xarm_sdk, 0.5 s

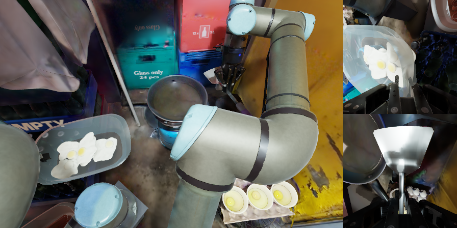R 607 140 420, -31 -26 -92, 84 -52 -14, 14. L -40 520 344, 62 -9 -78, -66 47 -58, 20. Camera 71 3 1005, 42 34 -84, 63 -78 0
right.set_servo_cartesian([607.2, 140.4, 420.1, -171.6, 22.0, 61.4])
right.set_gripper_position(132)
left.set_servo_cartesian([-40.3, 519.8, 343.5, -143.2, 13.5, -115.7])
left.set_gripper_position(198)

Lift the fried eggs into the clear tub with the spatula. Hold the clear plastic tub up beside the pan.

right.set_servo_cartesian([636.2, 149.5, 405.5, -172.7, 19.2, 59.6])
right.set_gripper_position(0)
left.set_servo_cartesian([-61.7, 534.8, 342.1, -143.2, 13.4, -113.8])
left.set_gripper_position(1)
